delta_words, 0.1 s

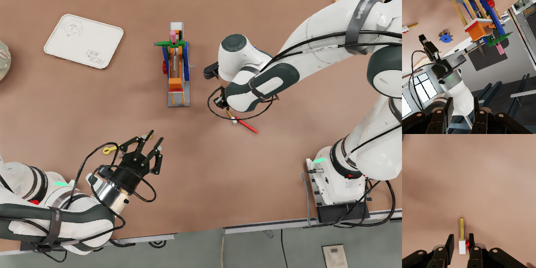R 102 1021 475, 5 100 -7, 86 0 51, 25. L -141 806 274, 51 7 86, -74 -47 48, 32. Camera 1088, -1 94 33, 100 1 0

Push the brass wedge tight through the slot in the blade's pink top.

R left 4 down 27 away 3 cw 1 close 1 L close 1
